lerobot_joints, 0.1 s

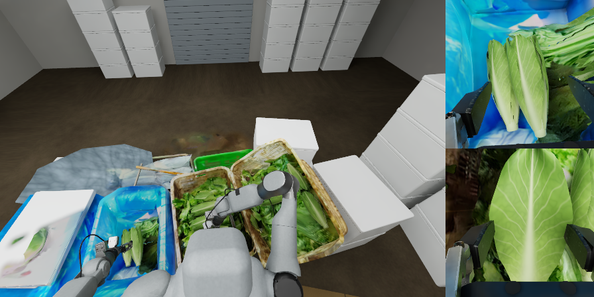R joints -131 -79 72 105 74 -23 -22, 330 54 418, -9 24 -97, 95 32 0, 72. L joints 8 34 67 -121 -93 9 -3, 276 547 476, 57 10 -82, 18 -98 0, 79. Camera -78 -18 1616, 68 -1 -73, -4 -100 -2
{"right_j1.pos": -130.9, "right_j2.pos": -79.1, "right_j3.pos": 71.8, "right_j4.pos": 105.3, "right_j5.pos": 74.2, "right_j6.pos": -22.7, "right_j7.pos": -21.8, "right_grip.pos": 72, "left_j1.pos": 7.9, "left_j2.pos": 33.9, "left_j3.pos": 67.4, "left_j4.pos": -120.7, "left_j5.pos": -93.2, "left_j6.pos": 9.3, "left_j7.pos": -3.5, "left_grip.pos": 79}

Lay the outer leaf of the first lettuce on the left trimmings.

{"right_j1.pos": -135.9, "right_j2.pos": -82.1, "right_j3.pos": 71.9, "right_j4.pos": 100.8, "right_j5.pos": 73.1, "right_j6.pos": -22.1, "right_j7.pos": -20.7, "right_grip.pos": 71, "left_j1.pos": 7.9, "left_j2.pos": 33.9, "left_j3.pos": 67.4, "left_j4.pos": -120.7, "left_j5.pos": -93.2, "left_j6.pos": 9.3, "left_j7.pos": -3.5, "left_grip.pos": 79}
